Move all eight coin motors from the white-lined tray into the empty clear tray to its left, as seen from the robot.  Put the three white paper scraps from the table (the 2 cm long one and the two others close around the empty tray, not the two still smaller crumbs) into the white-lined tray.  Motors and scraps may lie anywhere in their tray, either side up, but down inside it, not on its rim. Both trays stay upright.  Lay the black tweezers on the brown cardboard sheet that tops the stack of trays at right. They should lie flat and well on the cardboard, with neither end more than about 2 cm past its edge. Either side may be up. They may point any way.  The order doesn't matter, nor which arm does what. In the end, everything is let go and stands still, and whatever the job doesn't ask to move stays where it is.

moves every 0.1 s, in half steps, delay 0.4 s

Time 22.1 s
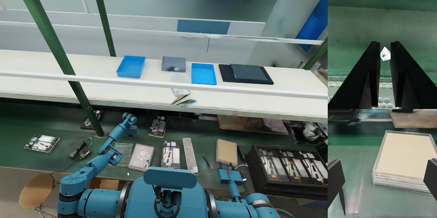C548 R624779369509533594600498491073e613766222 L433801431500600500599500490008e407739363

L571488431502558500500
L580496444500554500500
L583504456500550500500
L572518471500540500500
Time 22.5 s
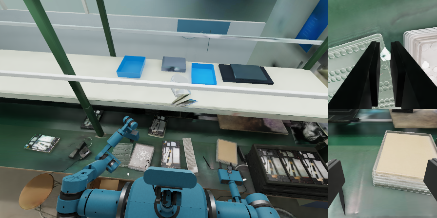C548 R624779369509533594600498491073e613766222 L443796415500600500588500452008e406746358

L561528482500532500500
L535524489500518500500
L516520495500506500500
L506512498500504500510
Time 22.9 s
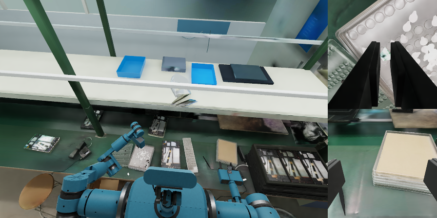C548 R624779369509533594600498491073e613766222 L458797407499600500568500427008e410748356

L502502498500502500510
L500500500500500500505
hold
hold
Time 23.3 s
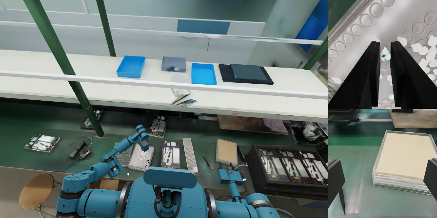C548 R624779369509533594600498491073e613766222 L463801405500600500561500421015e413749356

hold
L500492498
L500482498
L506472477500514500500
L515466457500528500500
L521472436500540500500
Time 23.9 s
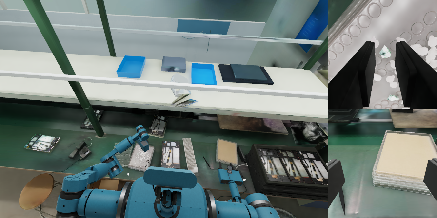C548 R624779369509533594600498491073e613766222 L463801405500600500560500420017e413749356

L526480420500548500500
L526492422500548498500
L525502426500544498500
L514514449500530500500e516532467
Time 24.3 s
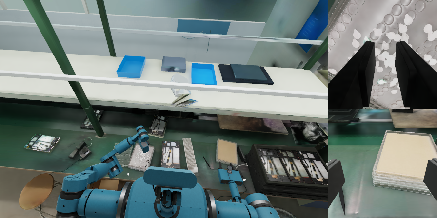C548 R624779369509533594600498491073e613766222 L467794396500600500544500410017e413749355

L508522471500516500500e519534464
L507522483
L502520494
L500510500
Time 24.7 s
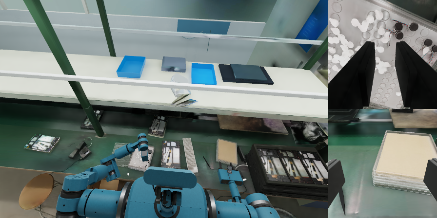C548 R624779369509533594600498491073e613766222 L470795382499600500513500401017e412753352

Le509508491
Le511508491
hold
hold
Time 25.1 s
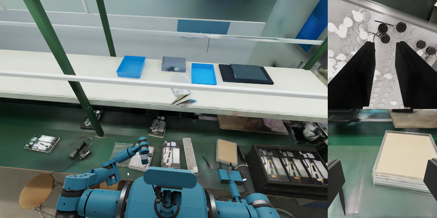C548 R624779369509533594600498491073e613766222 L471798379500600499511499401017e414757348

hold
L500504500
L500508500
L500512500
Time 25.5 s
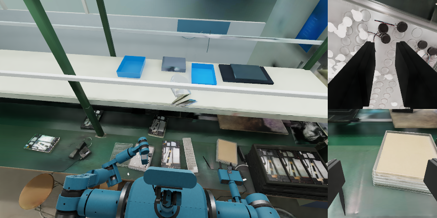C548 R624779369509533594600498491073e613766222 L471799380500600499511500401017e415758347

L500516500e513516479
L500514498e516518477
L504512496
L500506500
hold
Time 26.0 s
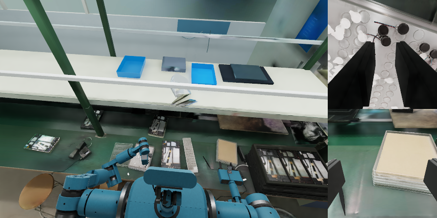C548 R624779369509533594600498491073e613766222 L471801380500600500511500401017e415759345

hold
hold
L500500500500502500488
L500500500500502500488
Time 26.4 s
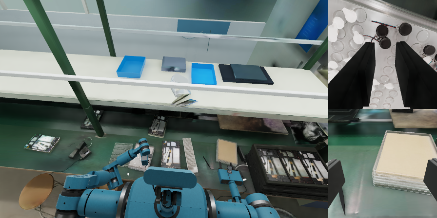C548 R624779369509533594600498491073e613766222 L471803379500600499511499401017e416760343

hold
hold
hold
hold
L498492500
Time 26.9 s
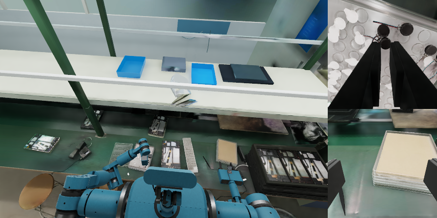C548 R624779369509533594600498491073e613766222 L471802380500600499510499401007e416760343

L498486500
L482478501500490500500
L464470503500480500500
L438474505500468500500e487514481
L418482506500456500500e476520472
L402494505500448500500
L390498506502444500500
